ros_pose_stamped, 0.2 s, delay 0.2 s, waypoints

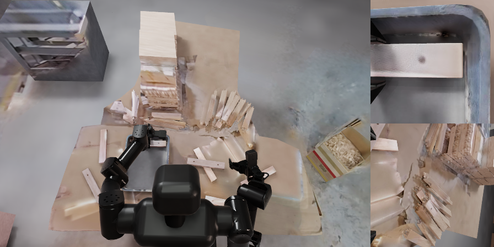R 361 -320 260, 79 25 -56, 30 -96 -1, 107. L 522 217 21, -1 0 -100, -100 0 1, 50. Camera -89 -27 1428, 48 0 -88, 2 -100 1
right_pose: {position: {x: 0.3607, y: -0.3199, z: 0.2600}, orientation: {x: -0.873, y: -0.129, z: -0.464, w: 0.075}}
right_gripper: {position: 0.1074}
left_pose: {position: {x: 0.5219, y: 0.2167, z: 0.0214}, orientation: {x: 0.709, y: -0.705, z: -0.003, w: 0.002}}
left_gripper: {position: 0.0498}

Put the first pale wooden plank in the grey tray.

left_pose: {position: {x: 0.5234, y: 0.2157, z: 0.0418}, orientation: {x: 0.708, y: -0.706, z: 0.000, w: -0.001}}
left_gripper: {position: 0.0501}
